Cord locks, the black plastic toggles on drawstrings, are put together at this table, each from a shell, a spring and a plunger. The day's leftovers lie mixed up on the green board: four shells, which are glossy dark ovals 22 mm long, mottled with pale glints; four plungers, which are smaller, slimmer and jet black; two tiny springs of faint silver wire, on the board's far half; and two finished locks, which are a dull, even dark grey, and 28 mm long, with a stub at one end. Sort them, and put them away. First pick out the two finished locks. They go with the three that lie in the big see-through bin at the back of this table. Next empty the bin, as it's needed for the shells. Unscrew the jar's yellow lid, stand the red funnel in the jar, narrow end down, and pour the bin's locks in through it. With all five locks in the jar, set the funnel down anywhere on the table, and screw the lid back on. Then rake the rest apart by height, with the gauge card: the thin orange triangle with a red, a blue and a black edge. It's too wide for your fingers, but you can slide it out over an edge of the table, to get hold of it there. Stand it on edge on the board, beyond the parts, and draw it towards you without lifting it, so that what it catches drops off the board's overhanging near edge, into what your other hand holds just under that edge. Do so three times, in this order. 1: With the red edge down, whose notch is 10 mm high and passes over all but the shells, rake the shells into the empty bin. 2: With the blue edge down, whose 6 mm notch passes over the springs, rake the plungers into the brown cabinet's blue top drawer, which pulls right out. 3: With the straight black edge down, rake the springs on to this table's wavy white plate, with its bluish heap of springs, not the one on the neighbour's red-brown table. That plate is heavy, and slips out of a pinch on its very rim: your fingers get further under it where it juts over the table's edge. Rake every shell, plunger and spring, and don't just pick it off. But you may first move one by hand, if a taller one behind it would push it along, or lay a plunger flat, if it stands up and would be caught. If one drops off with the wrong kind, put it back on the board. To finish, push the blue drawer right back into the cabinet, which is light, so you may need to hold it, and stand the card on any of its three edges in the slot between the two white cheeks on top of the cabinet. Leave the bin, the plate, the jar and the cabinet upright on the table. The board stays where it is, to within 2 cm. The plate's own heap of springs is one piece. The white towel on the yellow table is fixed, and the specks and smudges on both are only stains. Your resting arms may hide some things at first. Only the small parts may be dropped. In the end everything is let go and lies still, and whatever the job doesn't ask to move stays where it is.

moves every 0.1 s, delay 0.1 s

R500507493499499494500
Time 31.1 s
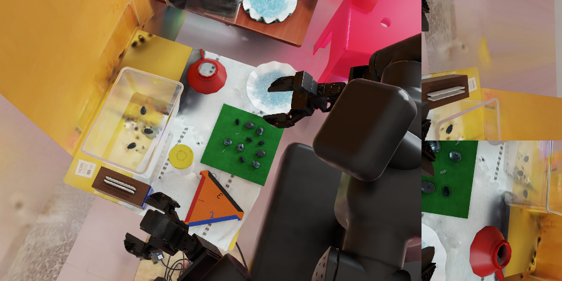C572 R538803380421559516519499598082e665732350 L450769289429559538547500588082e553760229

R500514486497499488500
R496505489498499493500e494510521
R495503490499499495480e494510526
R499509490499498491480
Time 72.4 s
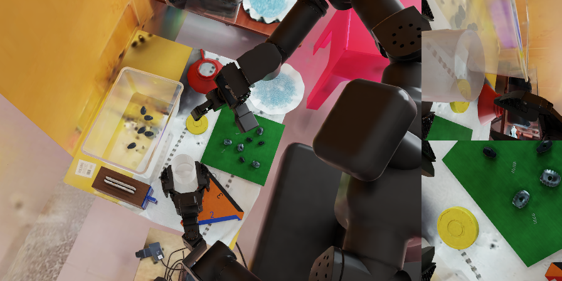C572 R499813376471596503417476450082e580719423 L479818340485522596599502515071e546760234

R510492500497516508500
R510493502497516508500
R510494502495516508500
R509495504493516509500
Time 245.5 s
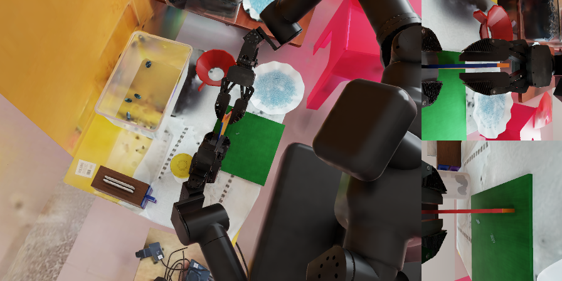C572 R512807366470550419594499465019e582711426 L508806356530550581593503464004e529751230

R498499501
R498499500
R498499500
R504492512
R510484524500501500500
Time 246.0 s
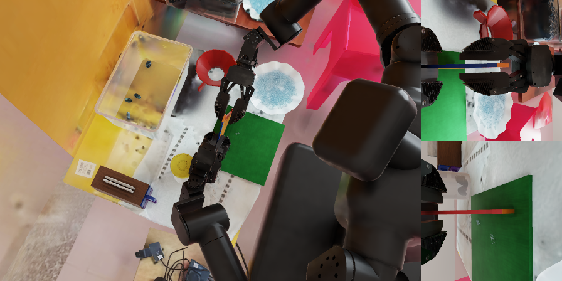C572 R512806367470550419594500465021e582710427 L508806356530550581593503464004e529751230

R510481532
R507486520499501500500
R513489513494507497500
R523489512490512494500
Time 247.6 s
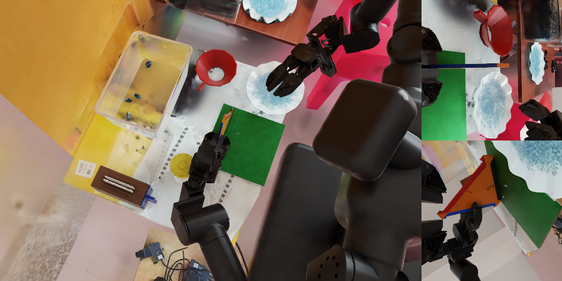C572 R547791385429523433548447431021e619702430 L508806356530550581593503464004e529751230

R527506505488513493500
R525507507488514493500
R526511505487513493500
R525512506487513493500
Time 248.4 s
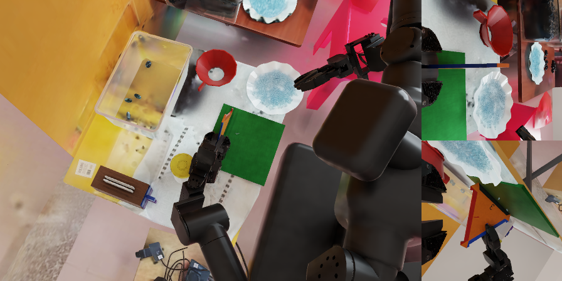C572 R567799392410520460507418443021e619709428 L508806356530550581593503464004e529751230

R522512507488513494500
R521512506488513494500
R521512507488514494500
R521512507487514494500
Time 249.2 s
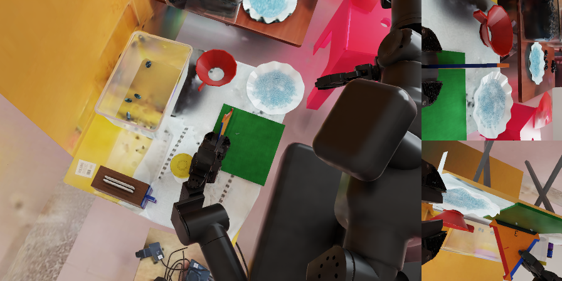C572 R584810400405529491473406480021e621715426 L508806356530550581593503464004e529751230

R496512502493508497500e506502497
R497508503495507498500
R496508503496506498500
R494507500496504499500
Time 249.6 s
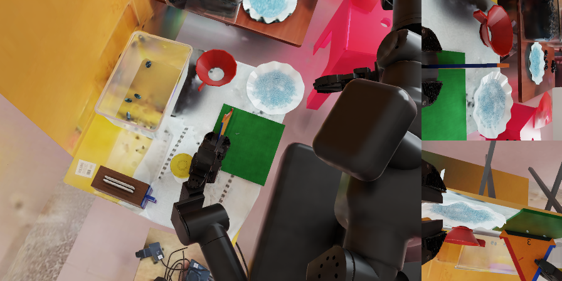C572 R584815401406534499466406493021e622716425 L508806356530550581593503464004e529751230

R494507500496504499500
R495507501497504499500
R494506501497504499500
R495505501497504499500
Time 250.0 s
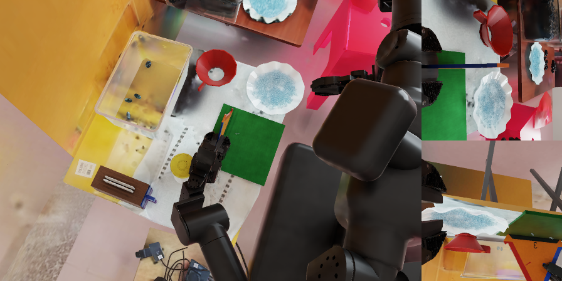C572 R582819401407536503464407499021e622717424 L508806356530550581593503464004e529751230

R496502501
R496500500
R498500500
R498500500
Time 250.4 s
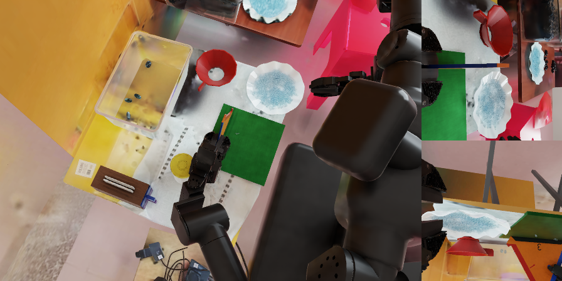C572 R582820401407537504463407502021e621718424 L508806356530550581593503464004e529751230

R498500501
R498499501
R498499501
R498499501
R498499501
R498499501
R498500501
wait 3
R491503501
R483506502
R480507501
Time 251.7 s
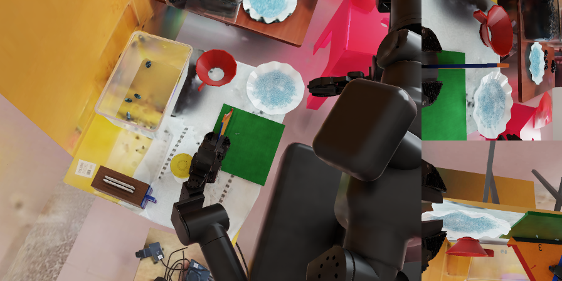C572 R579820401407537505463407502021e621718424 L508806356530550581593503464004e529751230

R483506501
R491503501
R492503501
R492504500
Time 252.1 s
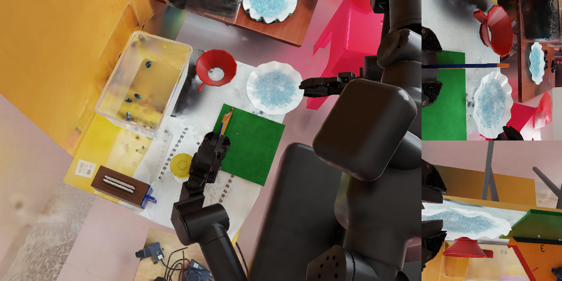C572 R574822402407537505463407502021e619719424 L508806356530550581593503464004e529751230

R490503500e502500499
R495502500e504499499
R497502501
R496503501
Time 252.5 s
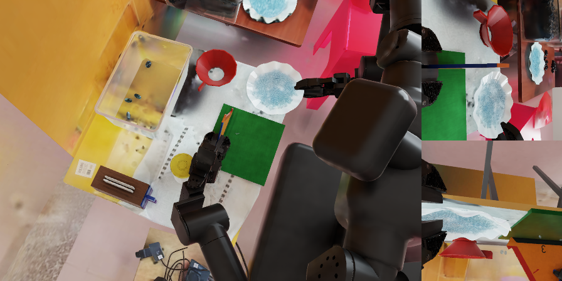C572 R571823402407537505464407502021e619720424 L508806356530550581593503464004e529751230

R494503500
R493503499
R495502499
R498501500500500500478
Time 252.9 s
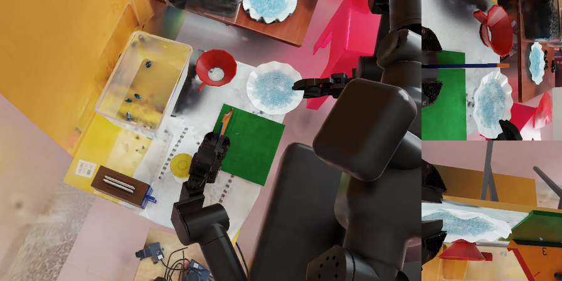C572 R569825402407537505463407502021e619720424 L508806356530550581593503464004e529751230

R500500500500500500478
R500500500500500500486
R500500499500500500493
R500500499500499500493
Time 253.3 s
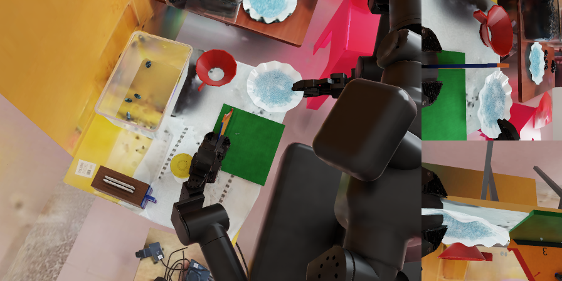C572 R568825402407537505463407502007e619720424 L508806356530550581593503464004e529751230

R500500500500499500493
hold
hold
hold
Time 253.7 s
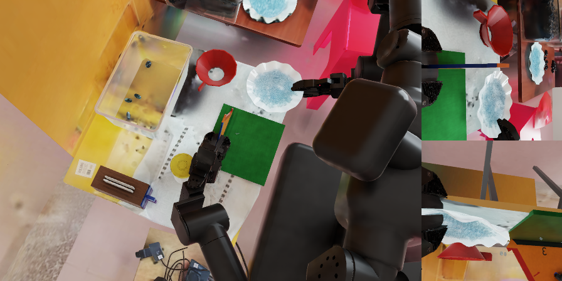C572 R568825402407537504463407502007e619720424 L508806356530550581593503464004e529751230

hold
R508491497502497500493
R516483494505495500493
R527488491503491500493
R534496487500487500493
R534501492500488499493
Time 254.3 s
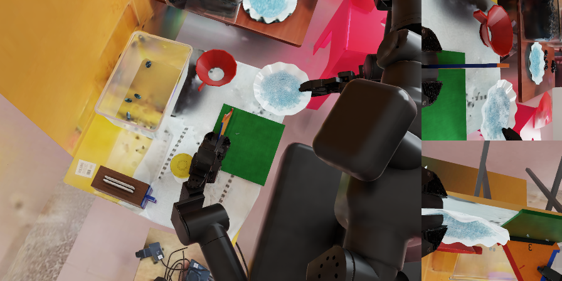C572 R575820399407536496464407495007e621717425 L508806356530550581593503464004e529751230

R533501493501488499493
R534499491501486500493
R532500491500488500493
R532501491500488499493
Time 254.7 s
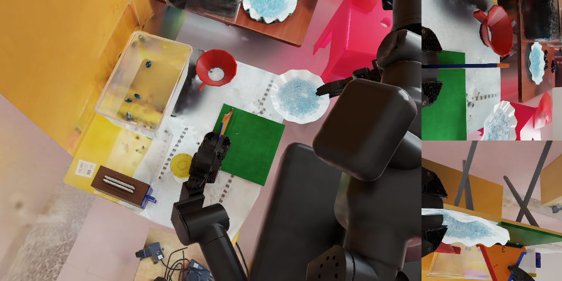C572 R589820396409537479465407487007e623717424 L508806356530550581593503464004e529751230

R534501488500486500493
R533501490500488500493
R523506481500488499493
R515510470500487500493
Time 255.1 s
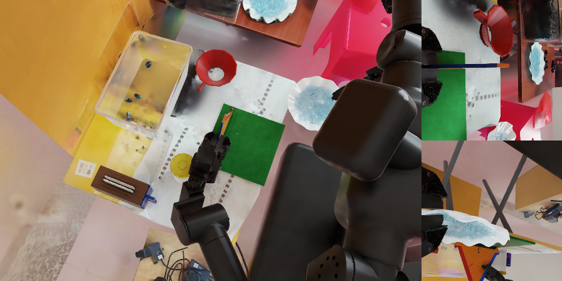C572 R601821391415537463468407481007e624719423 L508806356530550581593503464004e529751230

R509509475499490500493
R500510477499494500493
R492513474500495500493
R488511470499495501493
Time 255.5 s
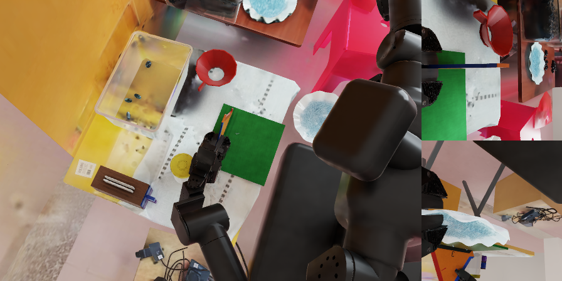C572 R603826381421538452470408477007e623724421 L508806356530550581593503464004e529751230

R488510472499496501493
R488512470500495500493
R488511471499495501493
R488511472499496501493
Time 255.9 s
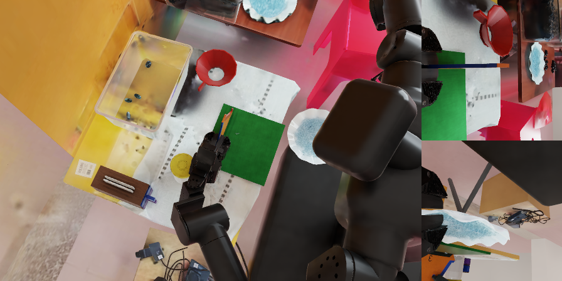C572 R599831370424538447471408475007e620729418 L508806356530550581593503464004e529751230

R489512472500496501493
R489510473499496501493
R494505484499497500493
R495504488500497500493
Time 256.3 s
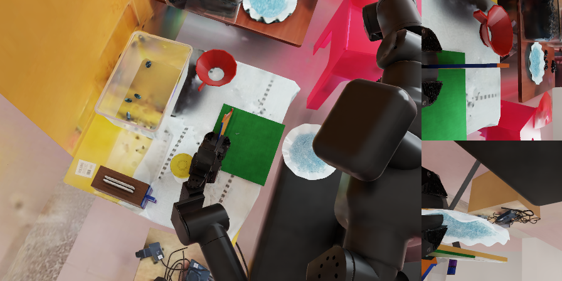C572 R595836360427537443473407474007e617735415 L508806356530550581593503464004e529751230

R495505486e490509495
R494504484499498501493e490511493
R495502486499497501493
R497502490
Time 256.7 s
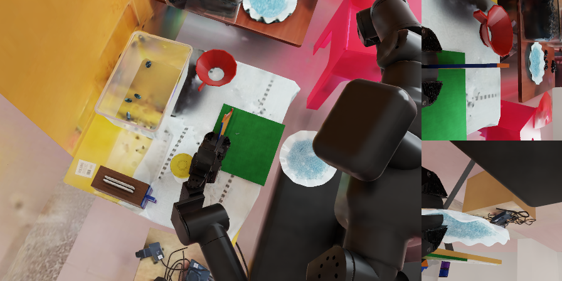C572 R593839355429538441473408473007e614738414 L508806356530550581593503464004e529751230

R497502492
R497502491499499501493
R498502492
R497502492500499500493
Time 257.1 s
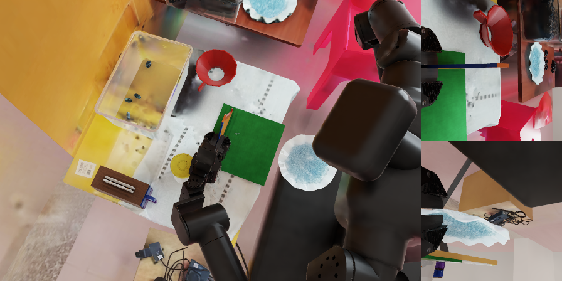C572 R592840352430537440474407472007e613739413 L508806356530550581593503464004e529751230

R498501494
R498499495
R499498496
R500498497
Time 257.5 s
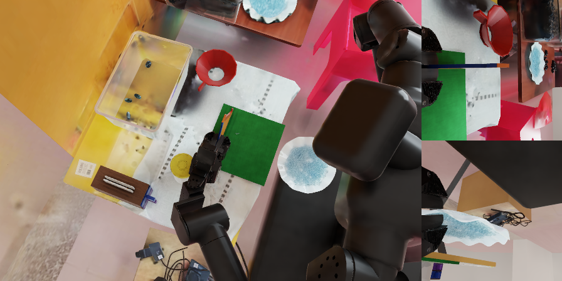C572 R591841351430538440474408472007e612740412 L508806356530550581593503464004e529751230

R500498497
R500498498
R500498498
R500499498
R500498497
R500498497
R500498497
R500498498
R500498498
R500498497
R486497497 L502501500
R472496498 L503502500
R463495499 L513502496
R464494498 L522502492
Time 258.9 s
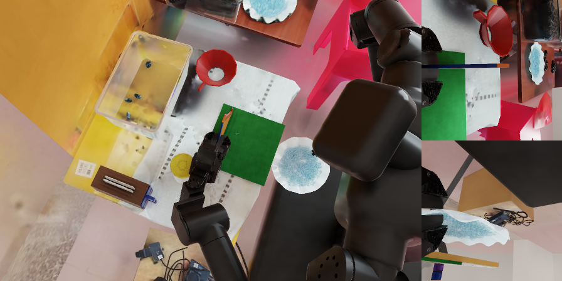C572 R584841351430539440474408472007e609739414 L509806356530550581593503464004e530751229

R465494497 L528502489
R464494498 L529502489
R478495498 L529502489
R492496498 L529502489
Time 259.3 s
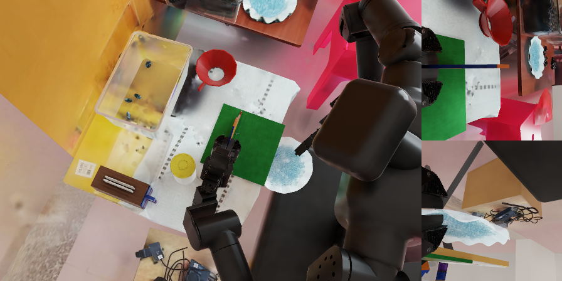C572 R571839351430538440474408472007e604736416 L517806353529550582593504465004e534752224

R500498498 L529502489
R500498498 L530503489
R500498498 L530502489
R500498498 L530502488
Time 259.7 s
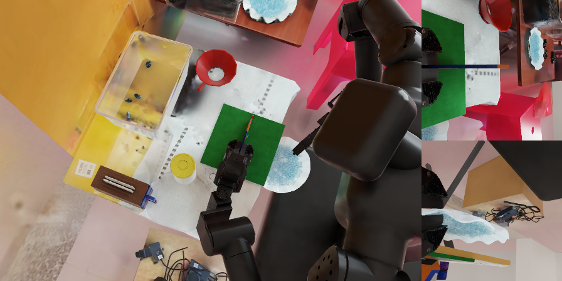C572 R570839351430538440474408472007e603736416 L527806350529550582594504465004e538751218

R500498498 L529502488
R500498498 L529502489
R500498498 L527502490
R500499498 L524503490
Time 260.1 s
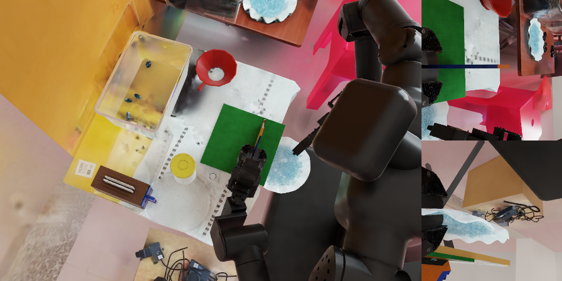C572 R570839350430538439474408472007e603736416 L536806346529550582593504465004e542750213

L521502491
L521502491
L520502492
L518503493
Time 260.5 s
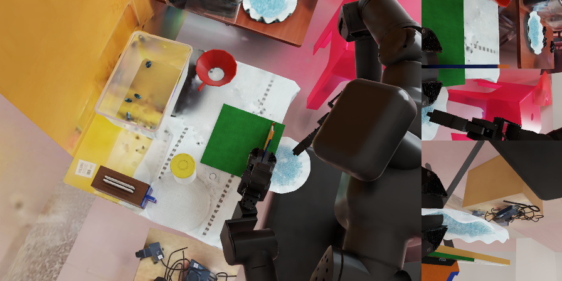C572 R570839350430538439474408472007e603736416 L542806344529550582593504465004e544749210

L515503493
L511502495
L510502495
L510502495
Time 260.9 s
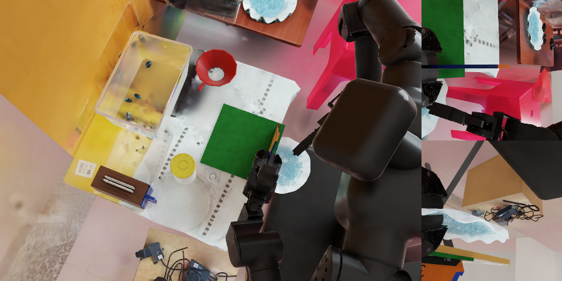C572 R570839350430538439474407472007e603736416 L546806343529550582593504464004e546749208

L512502494
L512501494
L510501495
L506502497
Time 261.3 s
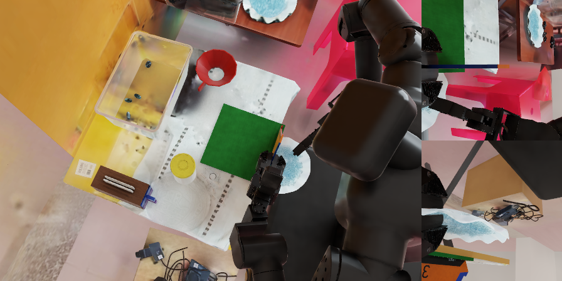C572 R570839350430538439474407472007e603736416 L549806341529550582593504464004e547748207

L504502498
L504501498
L504501498
L504501498
L504501498
L504501498
L503501498
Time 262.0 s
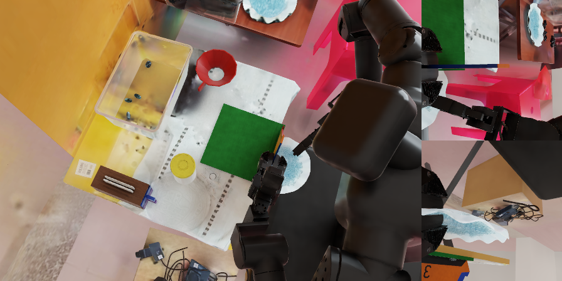C572 R570839350430538439474407472007e603736416 L549806341530550582593503464004e547748207

L502501498
L502501499
L501501499
L501501499
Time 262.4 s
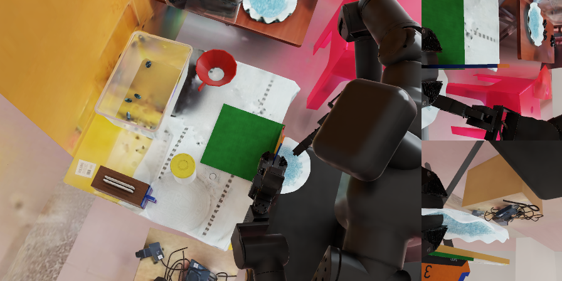C572 R570839350430538439474407472007e603736416 L550806341530550581593503464004e547748207

L501501499
L501501499
L501501499
L501501499
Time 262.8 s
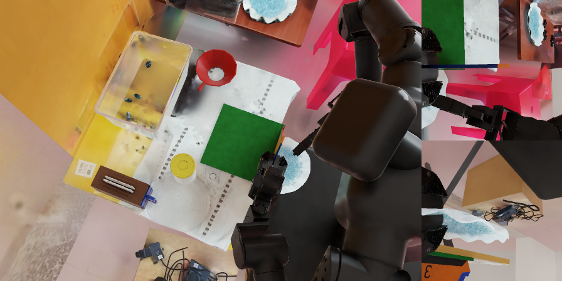C572 R570839350430538439474407472007e603736416 L550806341530550581593503464004e547748207

L501501499
L501501499
R515500500500500502493 L501490498
R530501500500500503493 L500478497500499499497
R534504500500499502493 L497473499
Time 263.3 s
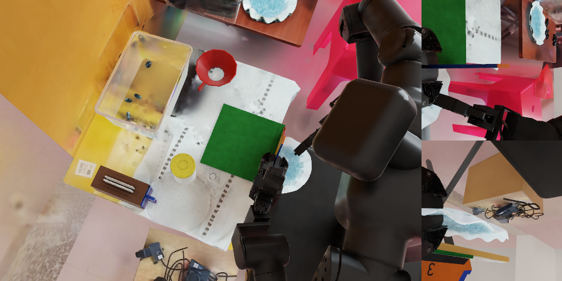C572 R573838350429535439477407472008e605737415 L551805340530551580593501464004e547747206

R531504501500500501493 L484470499503494500497
R529502503500501502493 L473471495502489501497
R533502503500501502493 L469471492502488501497
R522503502 L481478496502493501497
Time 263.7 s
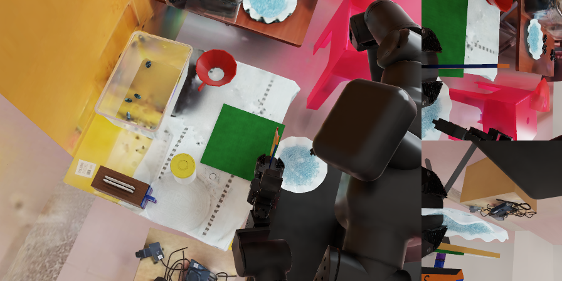C572 R585839351428532439481406473008e611740412 L544796336522552583597501474004e547743201

R516498510501501500493 L480479495502492501497
R514492519501503500493 L474475494502488500497
R518491525501504499493 L469472491502487501497
R513494515 L480479496502493501497
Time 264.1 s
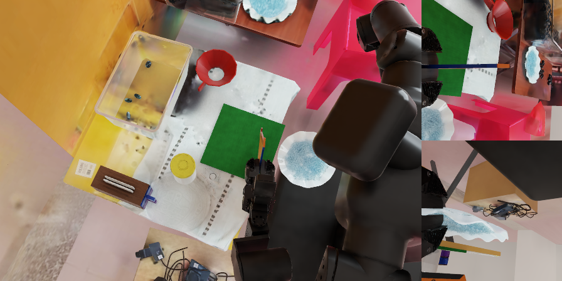C572 R592837355426532441481406473008e615740412 L535790332509552585599501489004e548738196

R509493515500503500493 L480479496502492501497
R510489522500505500493 L474475493502489501497
R513488528500505499493 L469472491502488501497
R509493516500503499493 L480479496502492501497
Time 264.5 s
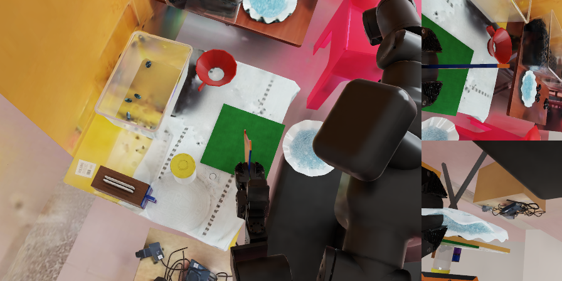C572 R596833363423531445481405474008e618736414 L525784328497552585600501503004e548734192

R508493517500503499493 L479480496502492501497
R510489522500504499493 L473477494502489501497
R514488529501505499493 L466474492502487502497
R513487527500505499493 L467476494503487501497
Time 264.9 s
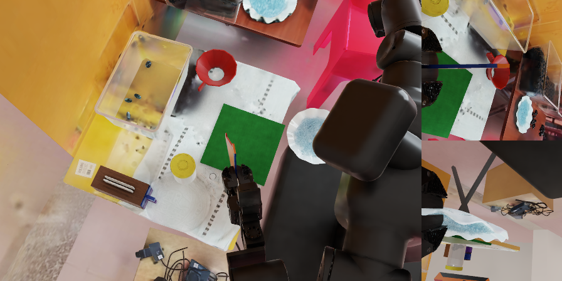C572 R599828372420531449479405475008e620732417 L515778324484552584598501518004e548730189

R513487528500505499493 L465479494503486501497
R512487528500505499493 L466480495502487502497
R503489526500508499493 L466482497502487502497
R494491527500511499493 L464483499503486502497
